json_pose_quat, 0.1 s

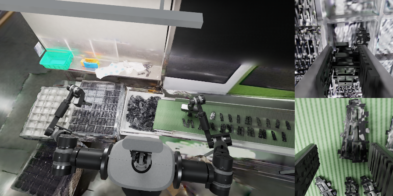R 526 -357 299, 18 -18 -97, -18 -97 15, 46. L 513 604 278, 5 -2 -100, 100 2 5, 22. Camera -97 -20 1582, 49 3 -87, 11 -99 2
{"right": {"position": [0.526, -0.357, 0.299], "rotation": [0.084, 0.989, -0.081, 0.095], "gripper": 0.046}, "left": {"position": [0.513, 0.604, 0.278], "rotation": [0.025, 0.702, 0.712, 0.011], "gripper": 0.022}}

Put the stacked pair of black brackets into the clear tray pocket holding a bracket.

{"right": {"position": [0.518, -0.368, 0.291], "rotation": [0.093, 0.987, -0.089, 0.097], "gripper": 0.045}, "left": {"gripper": 0.000}}
